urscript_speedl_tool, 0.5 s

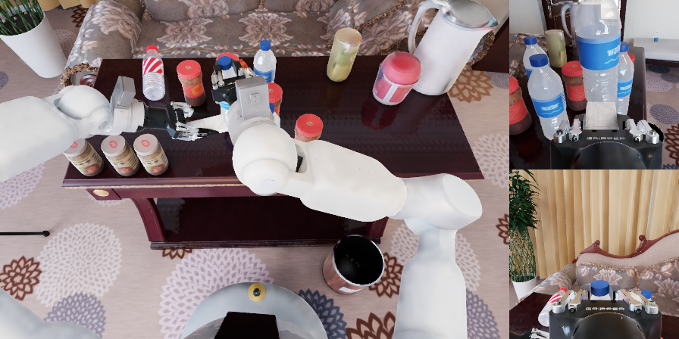R -63 456 517, -28 21 94, 96 1 29, 30. L -106 638 496, 83 49 25, 28 2 -96, 50. Camera 764, 0 87 50, 100 0 0

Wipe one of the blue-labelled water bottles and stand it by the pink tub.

speedl(in_tool([0.106, 0.078, 0.033, -0.11, 0.02, 0.03]), a=5) # right
rq_move(255) # right
speedl(in_tool([0.030, 0.009, -0.036, -0.01, -0.01, -0.01]), a=5) # left
rq_move(238) # left
